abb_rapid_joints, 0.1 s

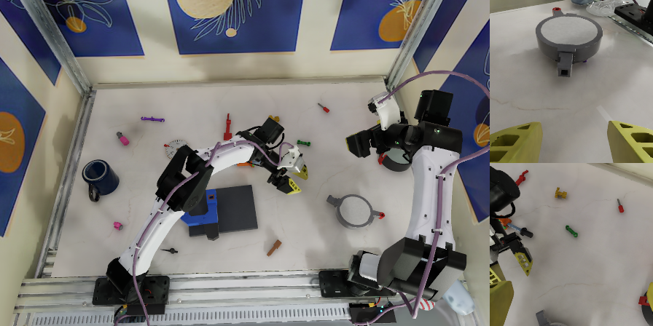R joints -19 72 76 -58 -34 -37, 320 -319 278, 63 36 -68, 49 -87 -1, 93. L joints -44 145 113 -31 64 58, 285 -181 64, -48 -78 -40, -86 51 5, 45. Camera -175 -7 977, 51 0 -86, -3 -100 -1
T_ROB_R: MoveAbsJ [-19.2,72.3,76.1,-58.0,-33.9,-36.6], vmax, fine, tool0;
T_ROB_R: g_MoveTo 93.0;
T_ROB_L: MoveAbsJ [-44.0,144.7,112.8,-30.9,63.7,58.0], vmax, fine, tool0;
T_ROB_L: g_MoveTo 45.2;

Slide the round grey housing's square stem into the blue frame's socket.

T_ROB_L: MoveAbsJ [-45.8,147.3,117.6,-31.4,63.5,56.8], vmax, fine, tool0;
T_ROB_L: g_MoveTo 44.5;
